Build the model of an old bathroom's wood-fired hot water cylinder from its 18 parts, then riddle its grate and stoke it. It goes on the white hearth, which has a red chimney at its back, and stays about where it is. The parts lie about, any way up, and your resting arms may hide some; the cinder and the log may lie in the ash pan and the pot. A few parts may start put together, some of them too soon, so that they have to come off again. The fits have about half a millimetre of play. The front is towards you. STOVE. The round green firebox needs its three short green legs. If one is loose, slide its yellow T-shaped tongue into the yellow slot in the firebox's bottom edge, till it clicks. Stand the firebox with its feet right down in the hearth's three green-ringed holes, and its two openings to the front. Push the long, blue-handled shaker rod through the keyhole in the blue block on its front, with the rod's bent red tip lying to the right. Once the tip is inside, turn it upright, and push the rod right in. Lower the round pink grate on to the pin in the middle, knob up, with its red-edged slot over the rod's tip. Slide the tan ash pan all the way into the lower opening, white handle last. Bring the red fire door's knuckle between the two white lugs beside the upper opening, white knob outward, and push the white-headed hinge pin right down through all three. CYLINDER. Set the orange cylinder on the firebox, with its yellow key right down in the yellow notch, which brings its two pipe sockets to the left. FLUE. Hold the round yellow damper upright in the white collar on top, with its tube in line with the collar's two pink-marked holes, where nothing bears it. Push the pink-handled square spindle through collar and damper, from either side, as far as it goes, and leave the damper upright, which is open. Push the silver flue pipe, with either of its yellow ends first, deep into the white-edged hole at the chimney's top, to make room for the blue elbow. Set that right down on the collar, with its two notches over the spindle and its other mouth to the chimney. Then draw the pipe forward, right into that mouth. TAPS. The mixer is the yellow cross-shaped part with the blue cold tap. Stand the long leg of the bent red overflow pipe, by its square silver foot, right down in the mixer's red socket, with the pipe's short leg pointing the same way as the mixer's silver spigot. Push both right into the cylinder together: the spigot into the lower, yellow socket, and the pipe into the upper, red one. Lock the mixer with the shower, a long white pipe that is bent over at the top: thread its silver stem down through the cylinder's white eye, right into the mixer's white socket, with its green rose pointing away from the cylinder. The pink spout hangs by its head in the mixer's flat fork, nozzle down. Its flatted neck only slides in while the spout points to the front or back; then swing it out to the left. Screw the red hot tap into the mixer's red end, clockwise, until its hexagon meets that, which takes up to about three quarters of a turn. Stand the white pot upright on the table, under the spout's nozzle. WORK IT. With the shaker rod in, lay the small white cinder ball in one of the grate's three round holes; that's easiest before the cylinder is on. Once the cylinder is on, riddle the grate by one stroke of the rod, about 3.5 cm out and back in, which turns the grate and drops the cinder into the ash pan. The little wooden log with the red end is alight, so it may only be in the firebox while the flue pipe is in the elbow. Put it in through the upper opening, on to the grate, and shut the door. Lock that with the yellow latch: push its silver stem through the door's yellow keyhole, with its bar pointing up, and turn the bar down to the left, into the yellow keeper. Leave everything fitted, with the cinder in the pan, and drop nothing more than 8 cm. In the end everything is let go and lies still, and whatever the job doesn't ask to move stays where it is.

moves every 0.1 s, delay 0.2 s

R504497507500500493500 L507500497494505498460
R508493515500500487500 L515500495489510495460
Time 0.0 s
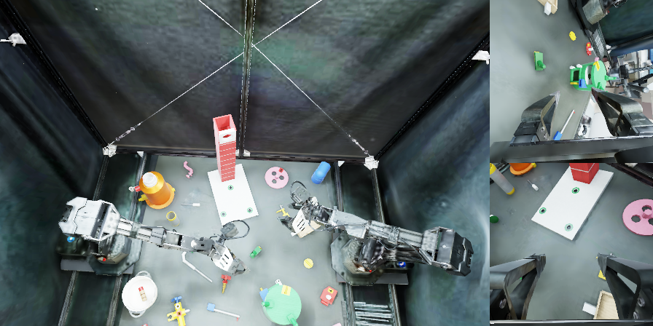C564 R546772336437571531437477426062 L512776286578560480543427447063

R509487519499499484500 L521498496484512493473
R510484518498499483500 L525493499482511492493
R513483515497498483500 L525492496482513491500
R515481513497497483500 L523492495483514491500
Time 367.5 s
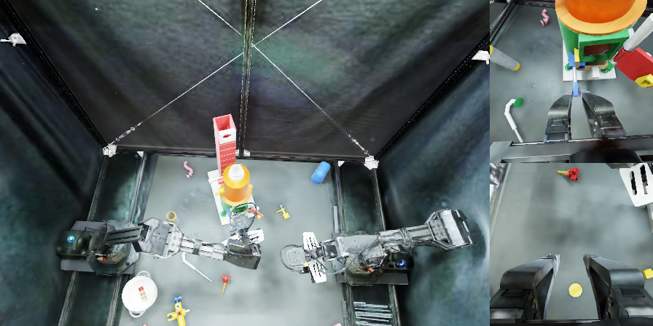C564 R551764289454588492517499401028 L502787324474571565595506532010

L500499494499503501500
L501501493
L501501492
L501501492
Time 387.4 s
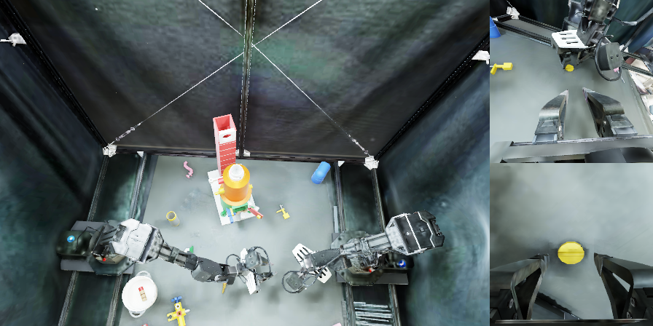C564 R573803295510599509569499428054 L540787286592538511522474406028

R505509503
R502505501
R501502500
hold
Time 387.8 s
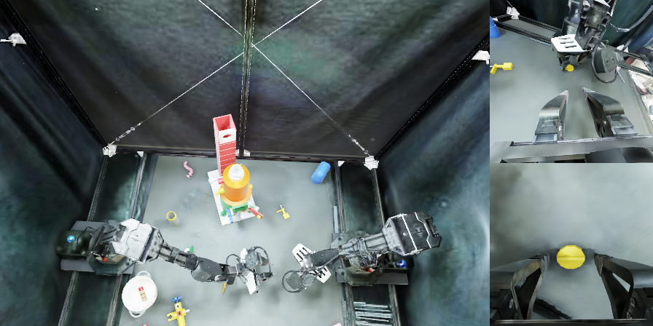C564 R573806295510599508569499427054 L540787286592538511522474406028

hold
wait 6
R500500500500500500460
R501500500500500500460
R501500500500500500460
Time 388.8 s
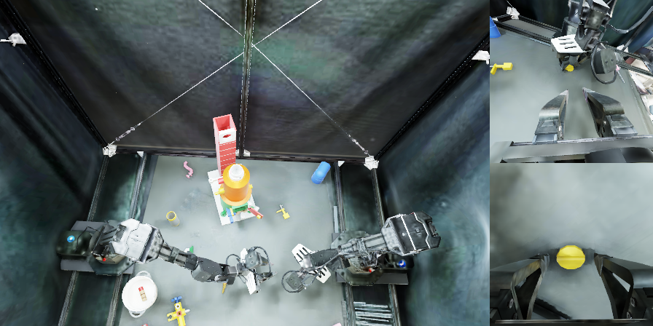C564 R573806295510599508569499427047 L540787286592538511522474406028

R501500500500500500468
R501500500500500500468
R501500500500500500468
hold
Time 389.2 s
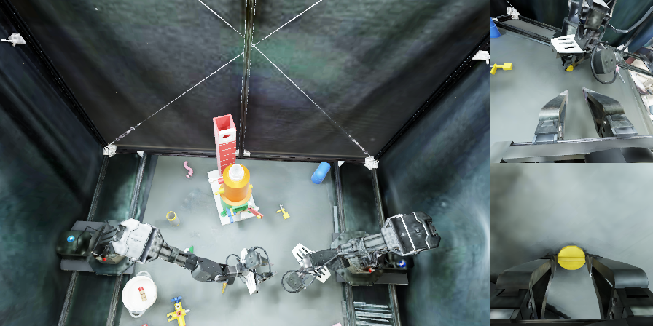C564 R573806295510599509569499427032 L540787286592538511522474406028

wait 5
R500486499 L489501497498499501500
R498471499499500501490 L477501493496499502500
R495472499 L478499492496499501500
R491473498501496505490 L475494491496499500500
R489472498503492508490 L470496491495498501500
R487473496504490510490 L462495492493497502500
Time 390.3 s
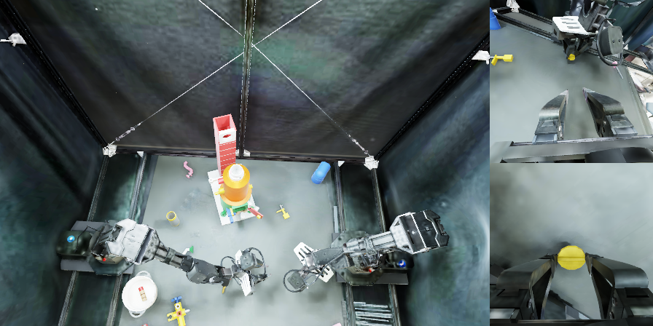C564 R574799295511599508569499428032 L535788284591540510523471407028

R486478495505489510490 L458496493491497503500
R485481495505489510490 L456496495491496503500
R488487495503492508490 L470497498495497502500
R486487494503493508490 L469497498494497503500
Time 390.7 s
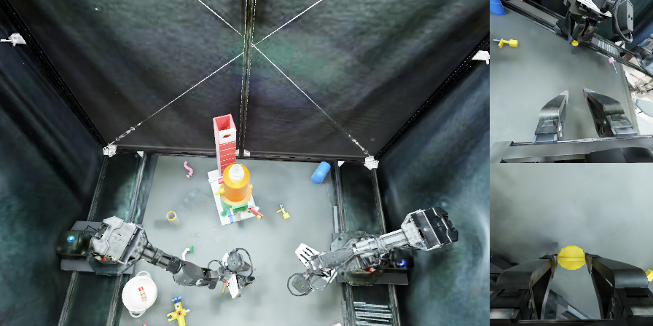C564 R571792295501599514576508436032 L522788282589544510527464411028

R483485493504491509490 L463497498492496504500
R480482492504489511490 L456496498490495505500
R478480490504488512490 L455494496488494506500
R476479489504488512490 L455493497487494507500
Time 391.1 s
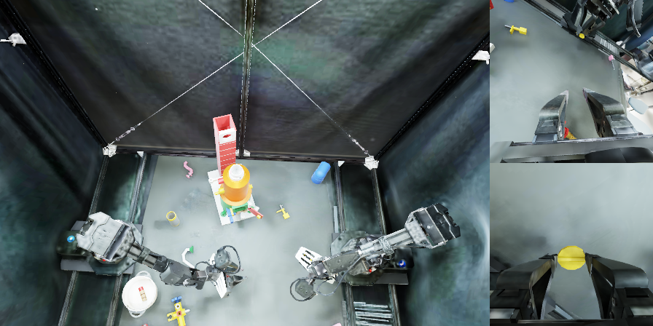C564 R568788293491598518582518445032 L511786281587548510533457416028

R477481489504489511490 L461492499489495506500
R473479487505488512490 L462490500488494507500
R469478486506486514490 L461488500486493508500
R464475483506483515490 L465485501485492508500
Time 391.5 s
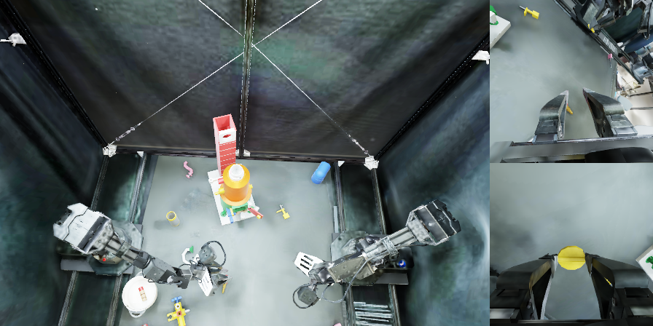C564 R561783291477595522586530459032 L498782281583555508542448426028

R462474482506483515490 L470486503486492508500
R461474481506483515490 L478485501486492507500
R460474480507482515490 L484482500486493506500
R472481485504488511490 L491489500490495504500
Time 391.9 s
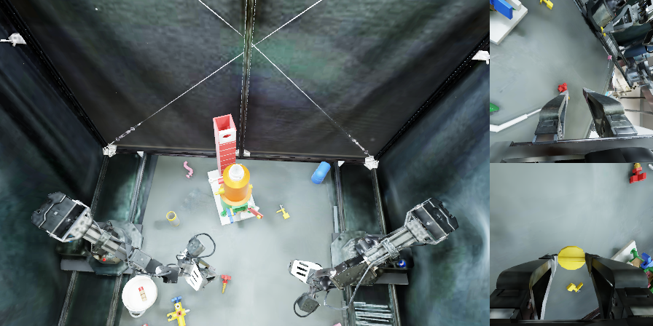C564 R550776287459588523586546478032 L488775282578562506552441439028

R472480485504488511490 L495487501490494503500
R467477483505486513490 L496484501489494505500
R473480484503489511490 L498486502492495504500
R471479484504489511490 L499483501489494504500
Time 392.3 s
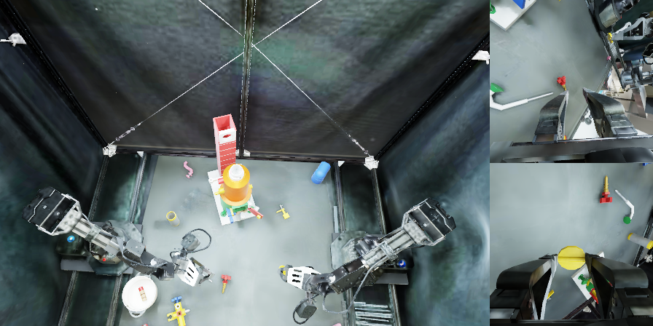C564 R540770283445581522582557495032 L483770281574568502559437450028

R466477485505487512490 L500479500487493505500
R472480486504489510490 L502482500489494504500
R471479486503489511490 L504479499488494504500
R466476485504487513490 L507475498486493505500
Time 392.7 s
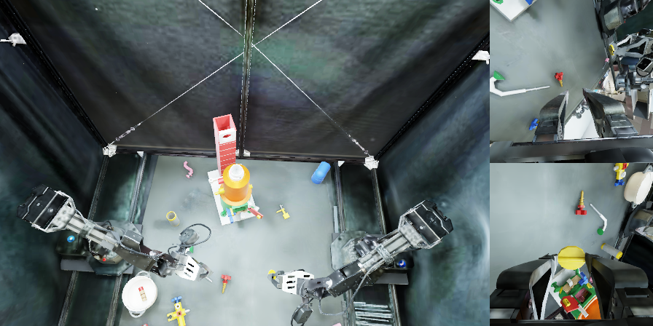C564 R531766278434573518575565510032 L482764282569572499566435462028

R471479489503490511490 L507479499489494504500
R470477488504490511490 L510479497488493505500
R466474485505488513490 L514477494486492506500
R473478488503490511490 L512484497489494505500
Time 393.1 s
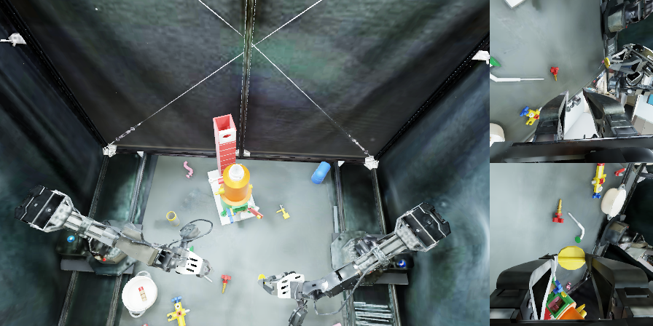C564 R522761274425565512566572523032 L483756281565576493572435476028

R473477488503489511490 L515483495488494506500
R468474486504487513490 L519479492485492507500
R475478490502491510490 L516485495489494505500
R475478490503490511490 L519486492488493505500
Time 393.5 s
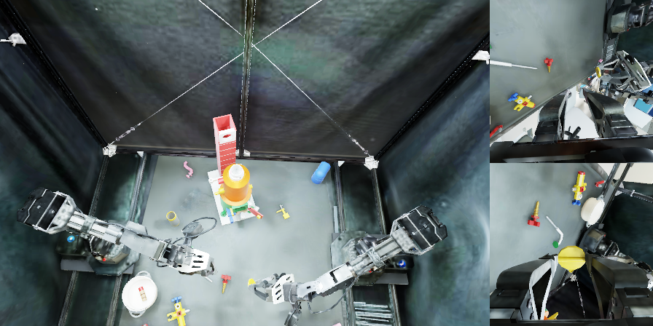C564 R513756270417555505553577536032 L487749278560579486579439491028

R471473487504487513490 L523484487486492506500
R478478491504490510490 L523485486487492505500
R488484496502495506490 L519490490490494504500
R495488497500499504490 L514495493493495503500
